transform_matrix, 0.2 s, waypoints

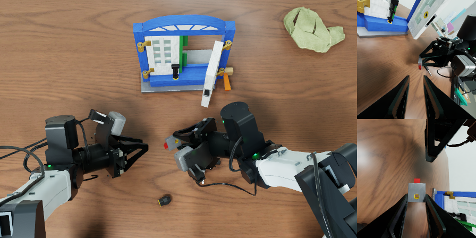R 286 32 63, 24 82 -52, 65 26 71, 32. L 265 124 89, 36 -84 -42, -59 -55 60, 25. Camera 34 36 901, 34 0 -94, 0 -100 0
right matrix: -0.720 0.650 0.243 0.286 0.514 0.264 0.816 0.032 0.466 0.712 -0.525 0.063; gripper: 0.032
left matrix: 0.727 -0.586 0.359 0.265 -0.029 -0.548 -0.836 0.124 0.686 0.597 -0.415 0.089; gripper: 0.025

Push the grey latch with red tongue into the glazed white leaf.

right matrix: -0.765 0.601 0.233 0.284 0.465 0.265 0.844 0.040 0.445 0.754 -0.482 0.066; gripper: 0.000
left matrix: 0.730 -0.596 0.335 0.258 -0.033 -0.520 -0.853 0.121 0.682 0.612 -0.400 0.087; gripper: 0.024
